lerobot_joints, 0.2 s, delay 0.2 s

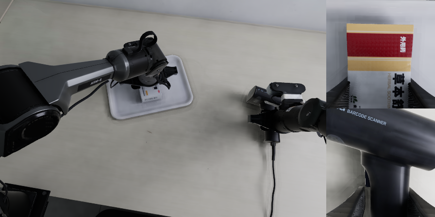R joints 8 105 -47 10 18 -15, 347 -299 32, 32 3 -95, 11 -99 1, 44. L joints -39 130 -95 18 53 -70, 412 74 36, 28 15 -95, 40 -92 -2, 54. Camera 76 -38 615, 40 7 -91, 18 -98 0
{"right_j1.pos": 8.2, "right_j2.pos": 105.1, "right_j3.pos": -46.7, "right_j4.pos": 10.5, "right_j5.pos": 18.4, "right_j6.pos": -15.3, "right_grip.pos": 45, "left_j1.pos": -39.1, "left_j2.pos": 129.7, "left_j3.pos": -95.3, "left_j4.pos": 17.6, "left_j5.pos": 53.5, "left_j6.pos": -70.2, "left_grip.pos": 54}

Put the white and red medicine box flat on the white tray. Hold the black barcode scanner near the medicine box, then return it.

{"right_j1.pos": 7.9, "right_j2.pos": 106.1, "right_j3.pos": -45.5, "right_j4.pos": 11.1, "right_j5.pos": 16.7, "right_j6.pos": -15.7, "right_grip.pos": 40, "left_j1.pos": -39.6, "left_j2.pos": 130.2, "left_j3.pos": -94.5, "left_j4.pos": 18.8, "left_j5.pos": 52.3, "left_j6.pos": -71.2, "left_grip.pos": 51}
